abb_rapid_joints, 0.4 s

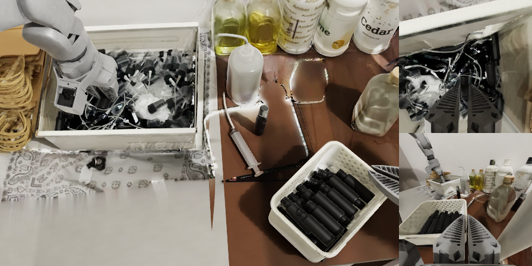R joints -105 -30 42 -115 26 -11 57, 332 -361 100, 67 53 -52, 59 -80 -6, 5. L joints -41 23 125 -61 52 -47 -16, 609 146 17, 19 -7 -98, 34 94 0, 21. Camera 67 -3 894, 44 -5 -90, -11 -99 0
T_ROB_R: MoveAbsJ [-104.9,-29.8,42.0,-114.6,26.5,-10.8,56.6], vmax, fine, tool0;
T_ROB_R: g_MoveTo 4.7;
T_ROB_L: MoveAbsJ [-40.7,22.5,124.9,-60.7,52.4,-46.8,-16.2], vmax, fine, tool0;
T_ROB_L: g_MoveTo 20.8;

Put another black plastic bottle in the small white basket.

T_ROB_R: MoveAbsJ [-105.1,-29.8,42.0,-114.7,26.3,-11.0,56.6], vmax, fine, tool0;
T_ROB_R: g_MoveTo 1.2;
T_ROB_L: MoveAbsJ [-43.7,25.2,124.5,-65.6,50.4,-47.5,-19.1], vmax, fine, tool0;
T_ROB_L: g_MoveTo 12.0;
